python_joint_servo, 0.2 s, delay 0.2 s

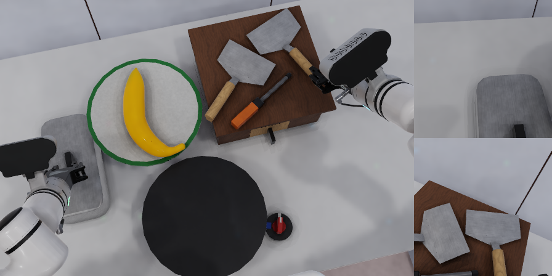R joints 17 81 -106 -108 -146 -60 193, 466 -284 207, 69 7 -72, 36 -90 26, 41. L joints -31 -88 132 96 157 63 -241, 429 217 94, 53 -1 -85, -2 -100 0, 29. Camera 109 27 1024, 32 -8 -94, -25 -97 0
right.servo_j([0.305, 1.415, -1.842, -1.887, -2.546, -1.056, 3.377])
right.gripper.move(0.041)
left.servo_j([-0.533, -1.537, 2.307, 1.672, 2.738, 1.103, -4.212])
left.gripper.move(0.029)

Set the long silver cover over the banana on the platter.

right.gripper.move(0.042)
left.servo_j([-0.551, -1.577, 2.319, 1.560, 2.747, 1.029, -4.189])
left.gripper.move(0.030)
